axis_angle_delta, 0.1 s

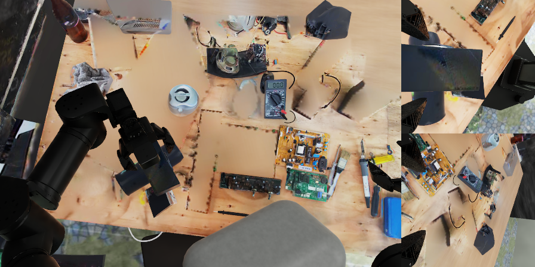R 264 -453 183, 75 29 -60, 37 -93 2, 92. L 363 143 114, -38 -11 -92, -29 96 0, 92. Camera 164 49 1202, 23 -5 -97, -20 -98 0

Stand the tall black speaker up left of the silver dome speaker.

left position: -0.4 -0.2 -1.1; rotation: 0.03 0.54 -0.84 0.2
